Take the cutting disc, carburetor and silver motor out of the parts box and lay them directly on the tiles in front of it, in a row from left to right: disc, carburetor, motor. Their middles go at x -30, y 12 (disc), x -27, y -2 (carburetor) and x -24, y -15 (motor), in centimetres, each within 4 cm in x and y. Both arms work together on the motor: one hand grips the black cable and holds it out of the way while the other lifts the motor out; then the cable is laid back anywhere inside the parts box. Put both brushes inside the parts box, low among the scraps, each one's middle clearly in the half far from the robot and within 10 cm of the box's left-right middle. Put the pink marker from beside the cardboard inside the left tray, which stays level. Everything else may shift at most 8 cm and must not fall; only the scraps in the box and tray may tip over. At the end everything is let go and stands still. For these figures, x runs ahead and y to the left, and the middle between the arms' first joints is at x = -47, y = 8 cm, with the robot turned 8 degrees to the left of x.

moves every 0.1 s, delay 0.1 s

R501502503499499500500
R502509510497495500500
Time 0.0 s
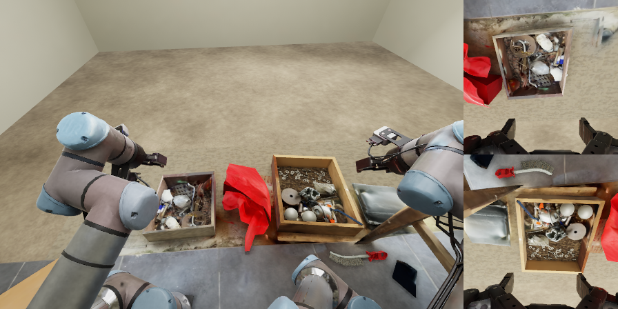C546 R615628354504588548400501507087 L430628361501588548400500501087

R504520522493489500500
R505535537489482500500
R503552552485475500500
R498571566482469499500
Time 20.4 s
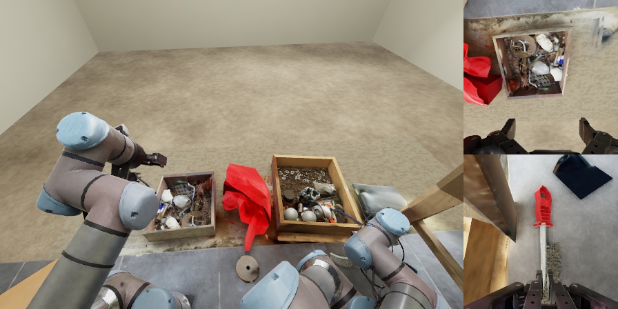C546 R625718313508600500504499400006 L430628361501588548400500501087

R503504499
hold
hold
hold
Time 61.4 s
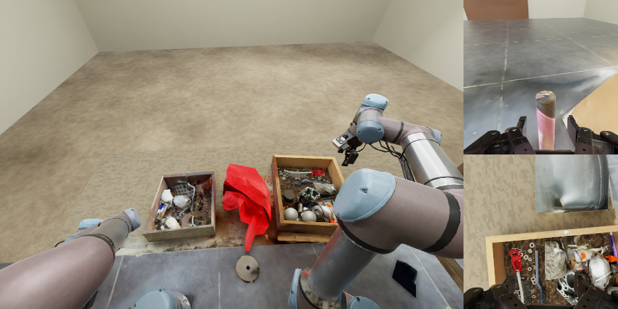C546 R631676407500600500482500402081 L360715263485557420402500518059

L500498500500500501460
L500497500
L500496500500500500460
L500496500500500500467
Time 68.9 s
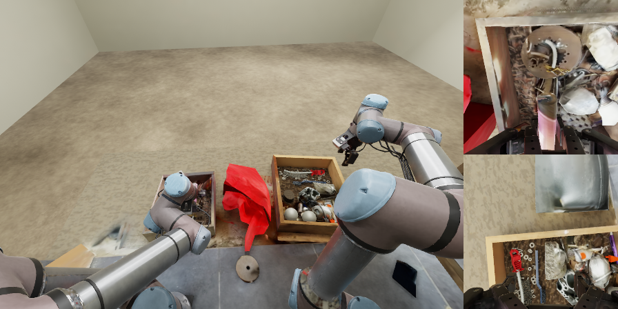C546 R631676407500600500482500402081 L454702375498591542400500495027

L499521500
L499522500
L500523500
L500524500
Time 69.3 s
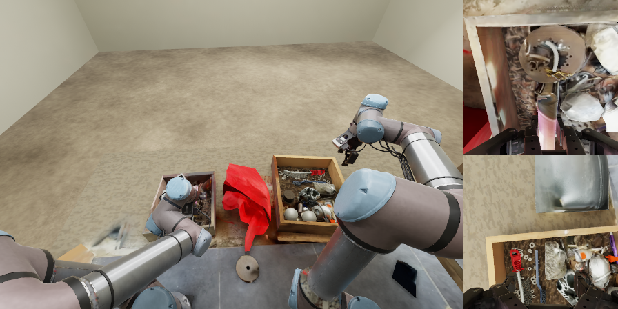C546 R631676407500600500482500402081 L454707375498591542400500495027

L500525500
L500525499
L499521499
L499521499
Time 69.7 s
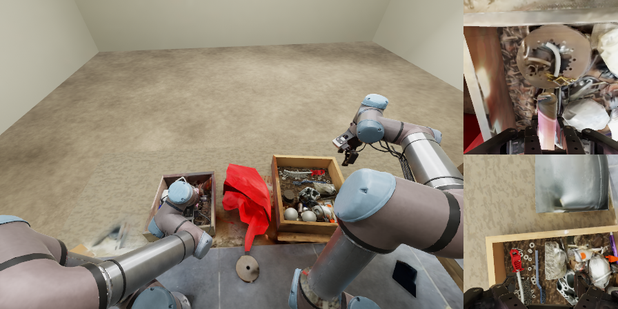C546 R631676407500600500482500402081 L454714375498591542400500495027

L499522500
L500523500
L500524500
L500524500
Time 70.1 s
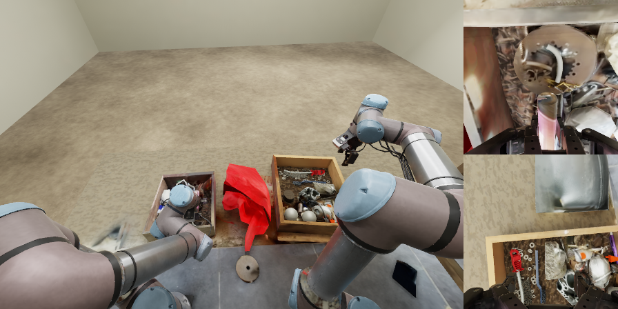C546 R631676407500600500482500402081 L454718375498591542400500495027

L499524500
L499524500
L499518500500500500515
L499513500500500500515
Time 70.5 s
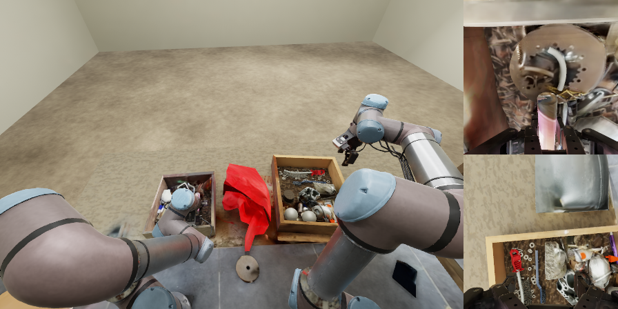C546 R631676407500600500482500402081 L454724375498591542400500495027

L500507500500500500515
L499504500500500500515
L499503499499500500512
hold
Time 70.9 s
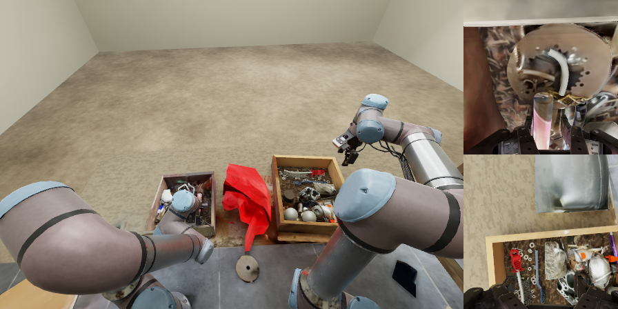C546 R631676407500600500482500402081 L454726375498591542400500495042

hold
hold
hold
hold
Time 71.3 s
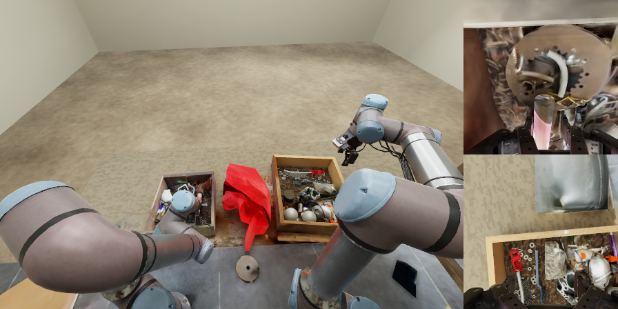C546 R631676407500600500482500402081 L454727374498591542400500495042

hold
hold
L501478492
L502457483
L502434483501500500489
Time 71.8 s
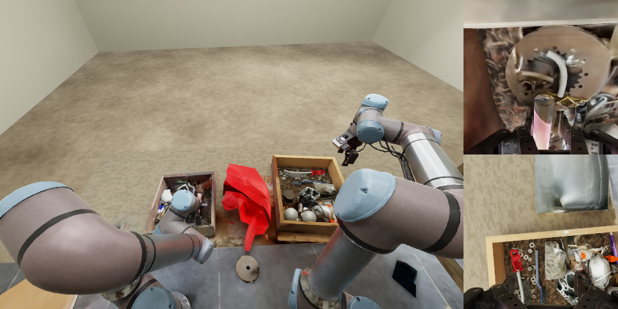C546 R631676407500600500482500402081 L454725374498591541400500495042

L502420485501500500489
L508413490501500500484
L514410495501500500484
L513430497500500500493
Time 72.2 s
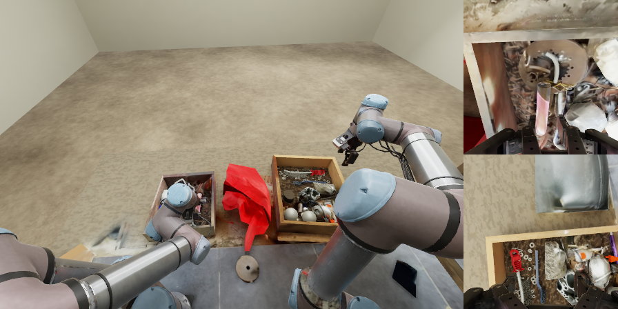C546 R631676407500600500482500402081 L455708371498591542400500495032

L523432499500500500495
L531433500
L527448501
L521463501
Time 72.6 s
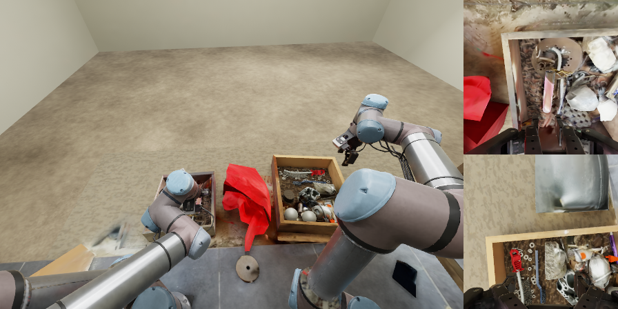C546 R631676407500600500482500402081 L460691370498591542400500495026

L512478500
L506489500
L503494500
L502497500
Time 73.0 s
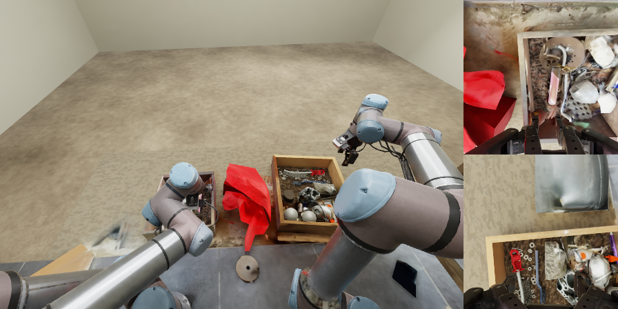C546 R631676407500600500482500402081 L464684371498591542400500495026

hold
hold
hold
hold
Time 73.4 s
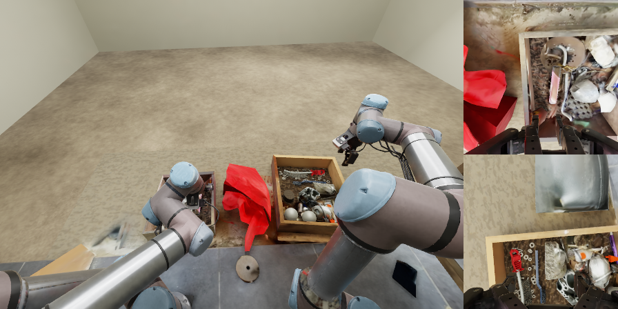C546 R631676407500600500482500402081 L464683371498591542400500495026

hold
L503500501
L512498504498500498500
L528495508495500497500
L548492514491501495500
L569490518487501493500
L589489522483500491500
L608490525479500490500
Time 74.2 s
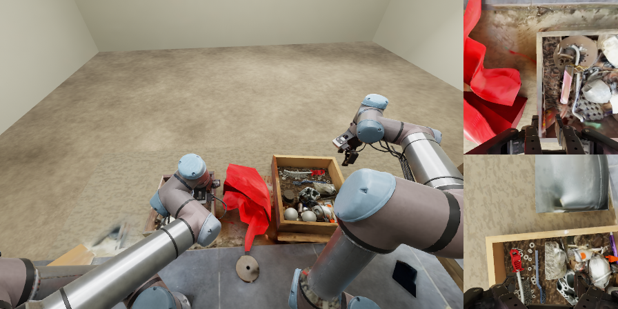C546 R631676407500600500482500402081 L474682373501593536400503495026

L624492527476499489500
L600496521481499491500
L609500520479498491500
L619505518476498491500
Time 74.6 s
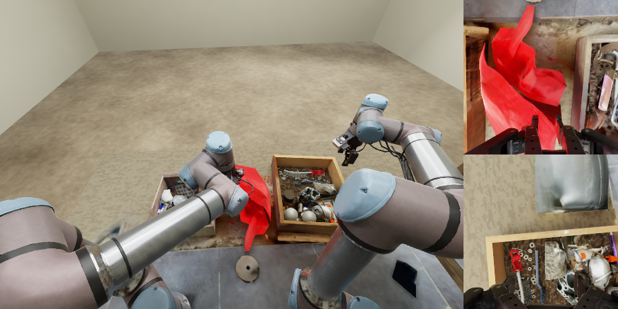C546 R631676407500600500482500402081 L501679379509598520401511494026

L636511517473497491500
L610511513477497493500
L618517510475496493500
L622524507474495494500
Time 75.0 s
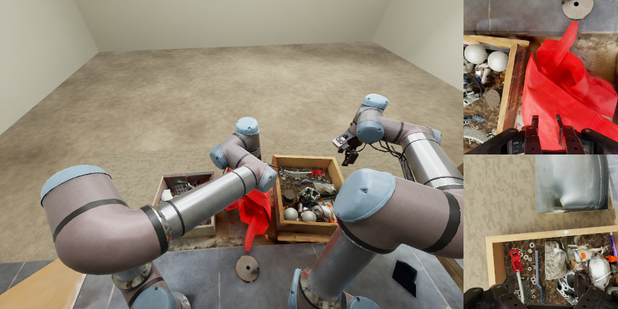C546 R631676407500600500482500402081 L529681382516599500402516489026

L633531503471494494500
L606527501477496496500
L607532497476495497500
L604536494475495497500
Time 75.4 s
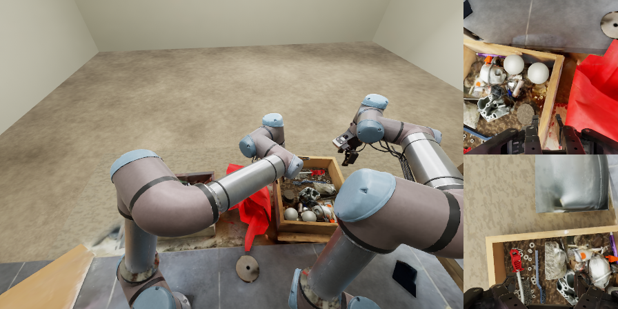C546 R631676407500600500482500402081 L558686383521596480403517482026

L606541490474494498500
L604544487474494498500
L595544485475494499500
L581541485478495500500
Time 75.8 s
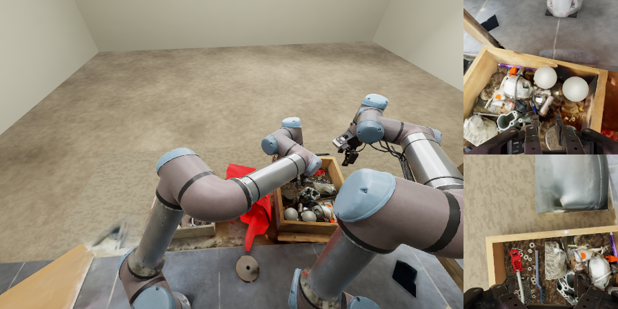C546 R631676407500600500482500402081 L583695381524589462404514474026

L564535486482495500500
L546527489487497501500
L529518493491498501500
L517511495495499501500
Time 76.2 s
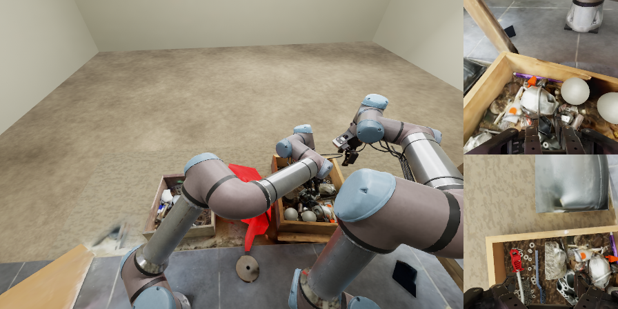C546 R631676407500600500482500402081 L600703377525583450406510468026

L508507497497499500500
L504504499
L502503499
L501502500
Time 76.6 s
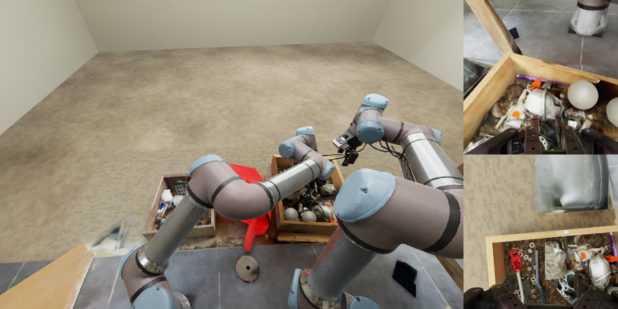C546 R631676407500600500482500402081 L603705377525581447406508467026

L500502500
hold
hold
hold
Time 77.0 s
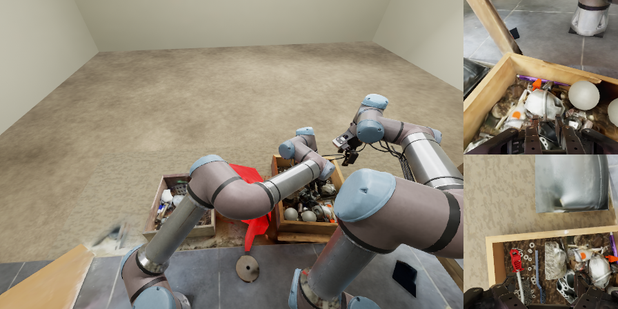C546 R631676407500600500482500402081 L603706376526581447406508467026

hold
L501505497
L503509493
L504513490
L506516487
L507517485
L506514488
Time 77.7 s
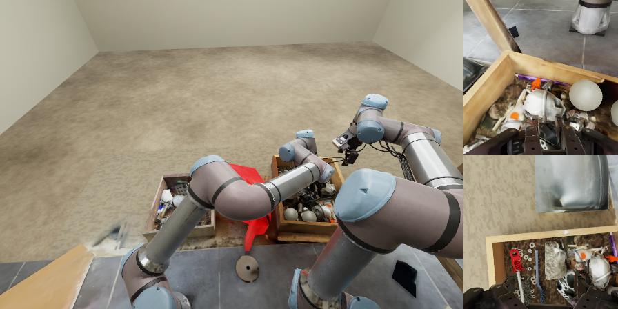C546 R631676407500600500482500402081 L603709375526581447406508467026

L506513488
L506512489
L506512489
L506513489
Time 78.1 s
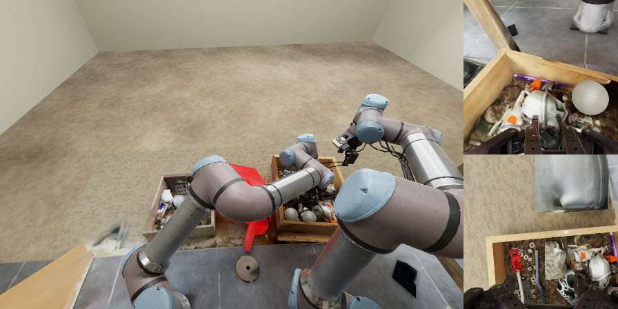C546 R631676407500600500482500402081 L605712372526581447406508467026

L506514489
L506515489
L505512491
L503508493
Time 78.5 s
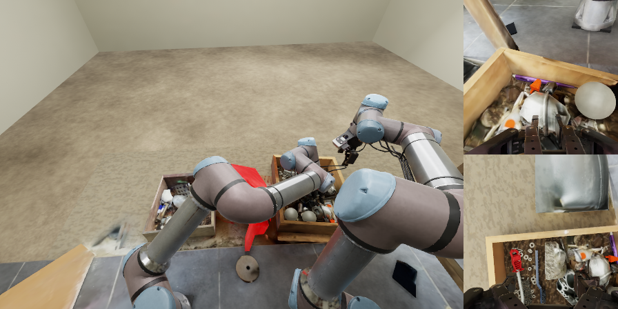C546 R631676407500600500482500402081 L606716370526581447406508467026

L502505496500501501474
L501502497500501501474
L501501498500500501474
hold
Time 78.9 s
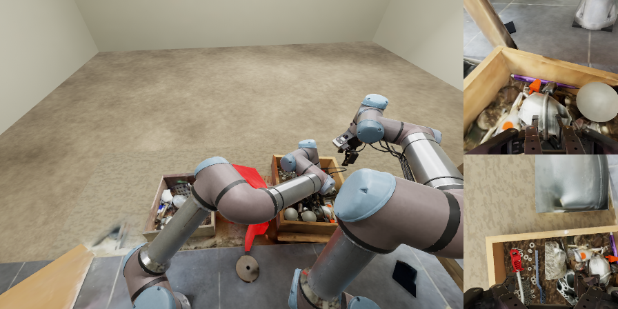C546 R631676407500600500482500402081 L606717368525581447406508467019

L501499500500500500486
L501499500500500500493
L501499500500500500493
L500500500500500500493
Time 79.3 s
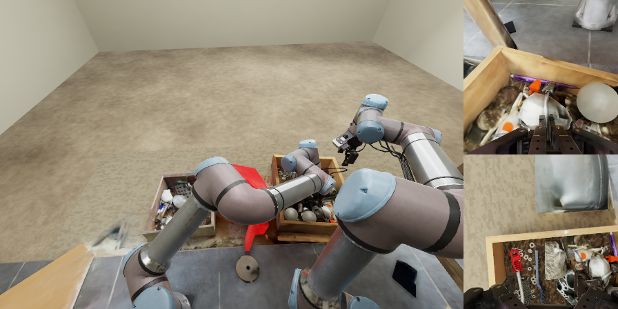C546 R631676407500600500482500402081 L607717368525581447406507467006

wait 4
L498483502
L496466503
L491450507
L488436512
L485431514
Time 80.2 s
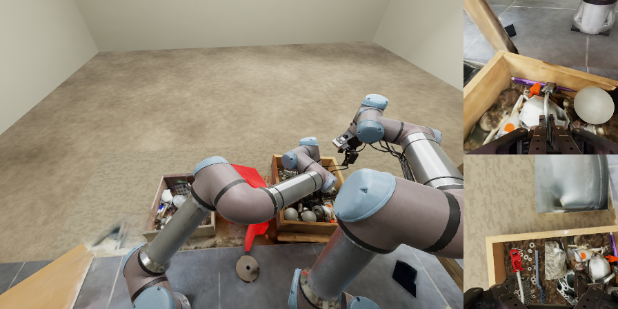C546 R631676407500600500482500402081 L605710369525581447406507467006

L483429515
L487444512
L490460509
L494475505
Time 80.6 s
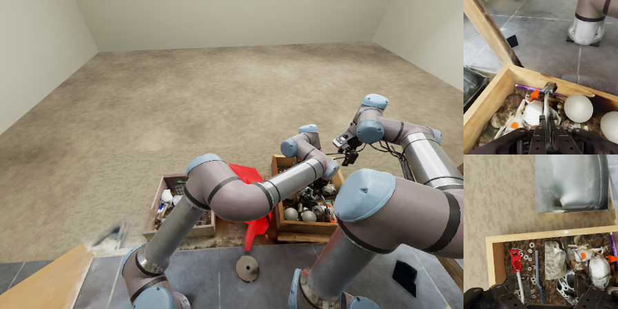C546 R631676407500600500482500402081 L602697372525581447406507467006

L497486503
L498491502
L499494501
L500495501
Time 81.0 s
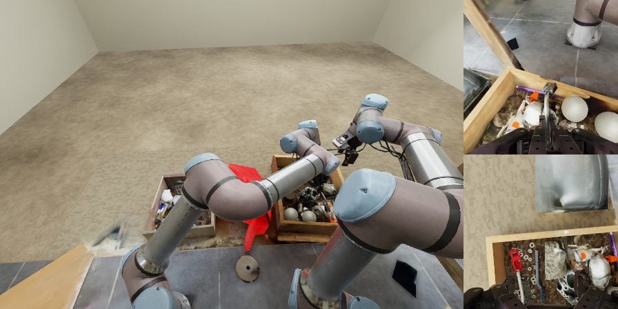C546 R631676407500600500482500402081 L601693373525581447406507467006

L500497501
hold
hold
hold
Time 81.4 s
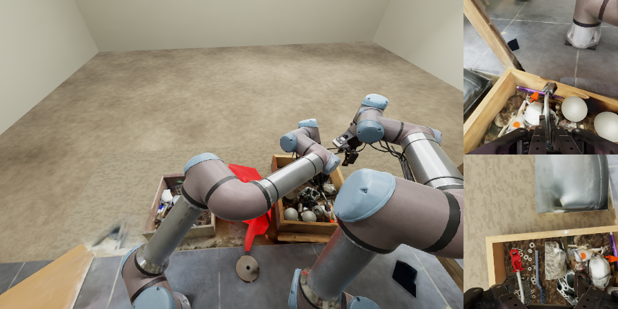C546 R631676407500600500482500402081 L601692373525581447406507467006

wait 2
L496503509503502498493
L486507533512506492493
L470511566524511485493
L452513597535516480493
L438512617544520478493
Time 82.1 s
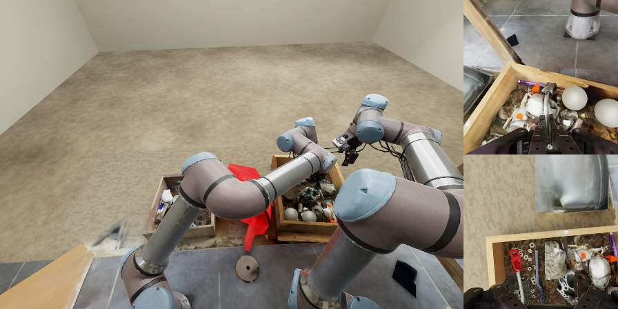C546 R631676407500600500482500402081 L598693380528584453405516472006

L448508596536516483493
L446505591535515487493
L455502571528511491493
L467501549520508494493
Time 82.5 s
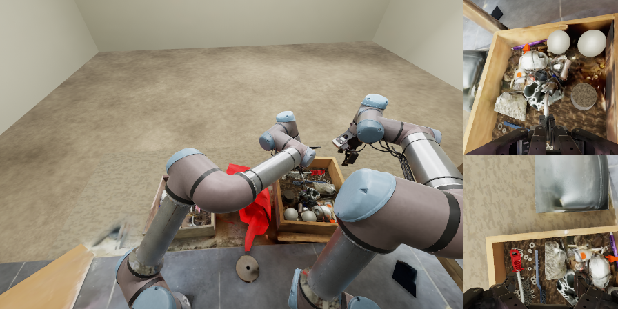C546 R631676407500600500482500402081 L586696405537590476407537494006

L478500531513505497493
L488500516507503498493
L494500508503501499493
L497500503
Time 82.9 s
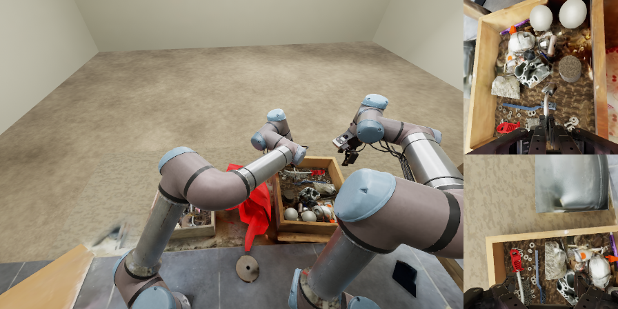C546 R631676407500600500482500402081 L580696415540591486409541504006

L498500501
hold
hold
hold
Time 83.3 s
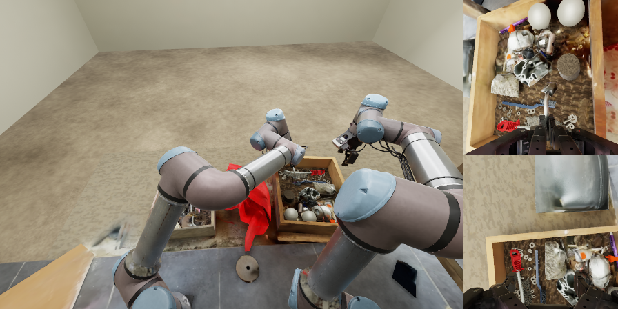C546 R631676407500600500482500402081 L579696415540591486409541505006

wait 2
R498503496
R493513484499500500500
R486527467497501500500
R478543448496501500500
R470557429495501500500
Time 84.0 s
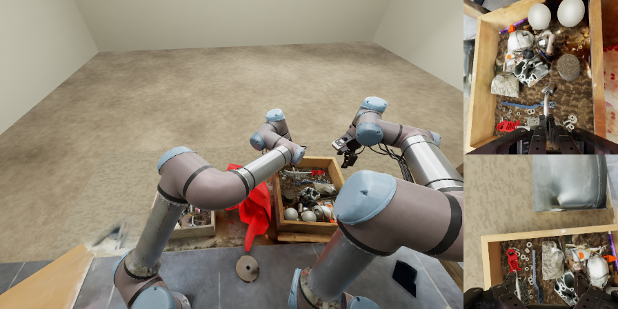C546 R629680402499600499482499402081 L579696415540590486409541505006

R463567414495501501500
R459572405495501501500
R458571404495501501500
R462563412495501501500
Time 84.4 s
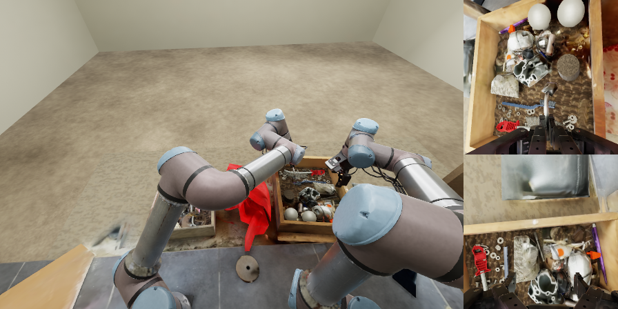C546 R621694385499600495481495402081 L579696415540590486409541505006

R470549430496501500500
R480533452
R488519471
R494510485
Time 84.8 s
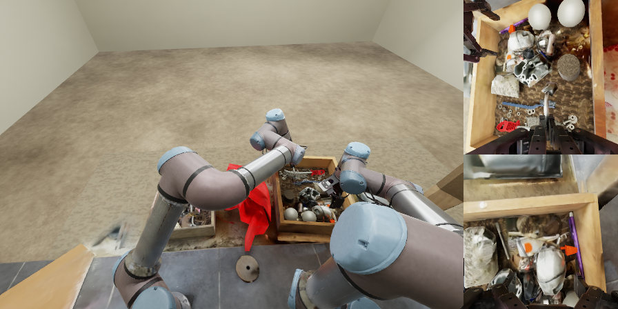C546 R613707368498600492481492402081 L579696415540590486409541505006

R497505493
R498502497
R499501498
hold
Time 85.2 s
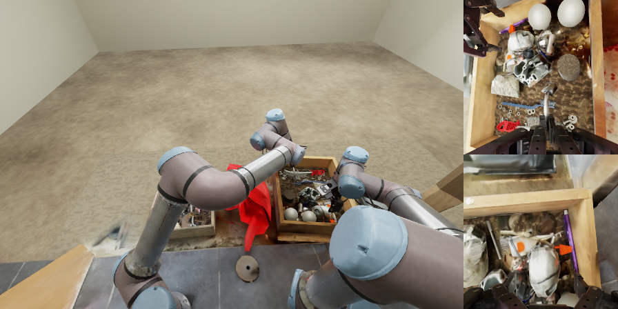C546 R612708365498600491480491402081 L579696415540590486409541505006

hold
hold
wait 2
R500506500500500501491
R499512500500499501491
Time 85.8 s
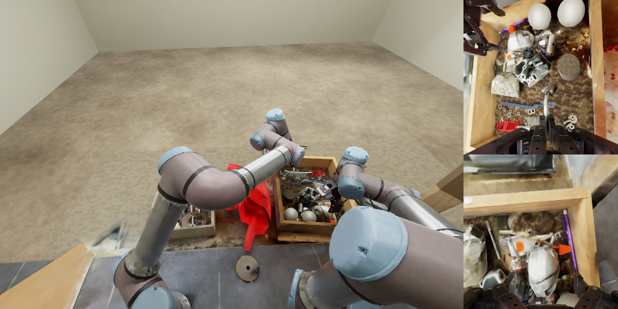C546 R612709365499600491480491402081 L579696415540590486409541505006

R498518499500498501491
R498523499
R498524498500498500495
R497525498500498500500
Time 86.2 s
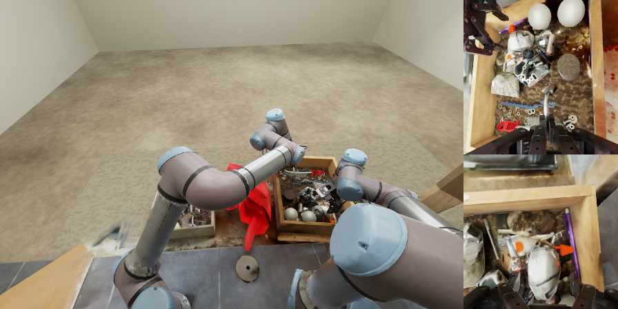C546 R612712365498600491481491402072 L579696415540590486409541505006

R497526498500497500500
R497523498
R498523498
R499523498
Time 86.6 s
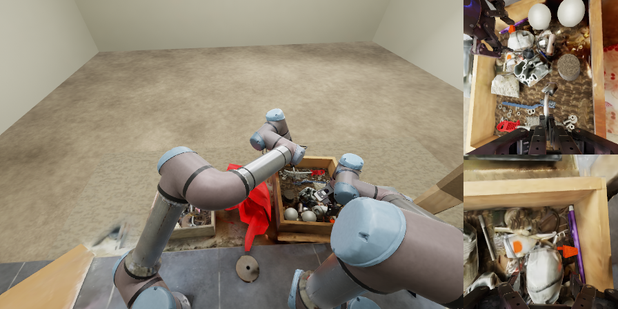C546 R611717364499600492483492402072 L579696415540590486409541505006

R499524498
R499525498
R499525498
R499524498
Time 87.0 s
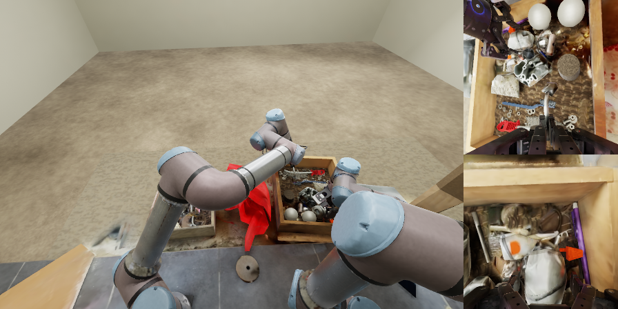C546 R611724364499600492484492402072 L579696415540590486409541505006

R499523497
R500519498
R500515498
R500509499
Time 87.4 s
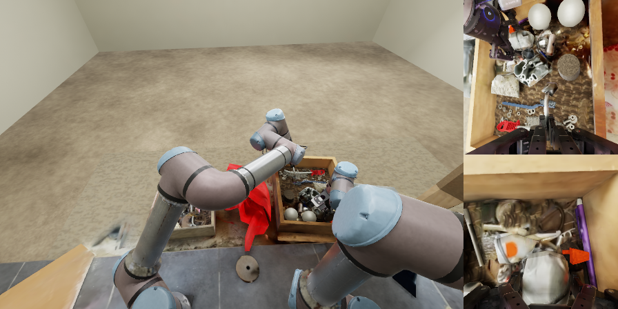C546 R611728363499600492484492402072 L579696415540590486409541505006

R500505499
R500502499500500501460
R500500499500500501460
R500499499500500500460
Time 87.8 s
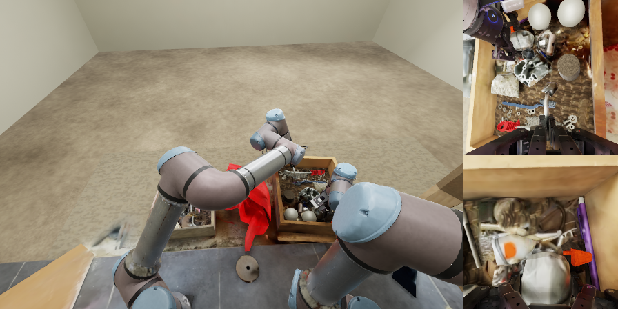C546 R611729363499600492484492402072 L579696415540590486409541505006

hold
R500497500500500500460
R500497500500500500460
R500496500500500500460
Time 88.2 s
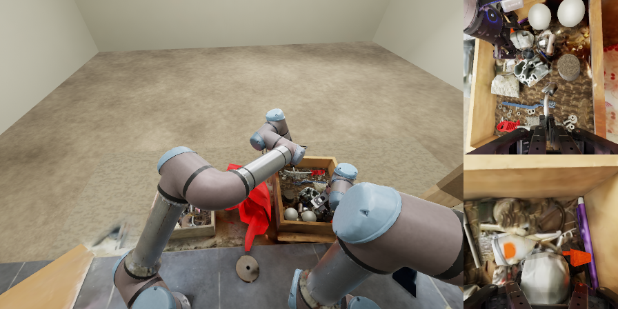C546 R611729363498600492484492402059 L579696415540590486409541505006

R500495500500500500460
R500478501
R501462501
R501447501
